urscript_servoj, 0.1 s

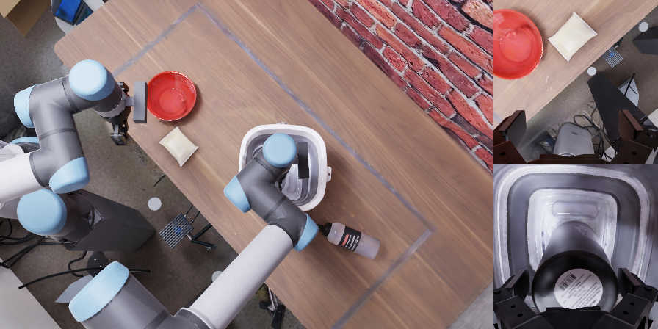R joints -177 -78 107 -119 -90 45, 525 -89 151, 0 0 -100, -67 -74 0, 85. L joints -205 -117 117 -89 -91 18, 324 246 304, -1 -1 -100, -68 -73 2, 85. Camera 316 -197 1465, 12 13 -98, 72 -69 0
servoj([-3.0875, -1.3579, 1.8634, -2.0769, -1.5713, 0.7842]) # right
rq_move(0) # right
servoj([-3.5709, -2.0496, 2.0423, -1.5619, -1.5837, 0.3205]) # left
rq_move(0) # left

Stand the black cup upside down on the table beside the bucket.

servoj([-3.0868, -1.3570, 1.8629, -2.0771, -1.5714, 0.7849]) # right
rq_move(120) # right
